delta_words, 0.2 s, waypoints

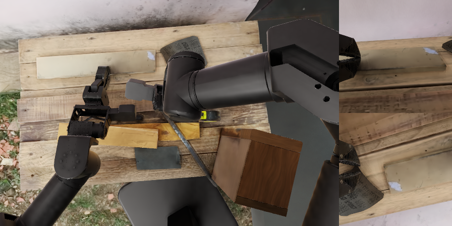R -1 732 190, -6 85 52, 19 -50 84, 11. L -219 731 211, 4 54 84, -2 84 -53, 0. Camera 758, 0 100 8, 100 0 0

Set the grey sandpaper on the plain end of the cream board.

R left 1 down 1 tipaway 0 close 11 L right 1 down 6 near 3 tipnear 1
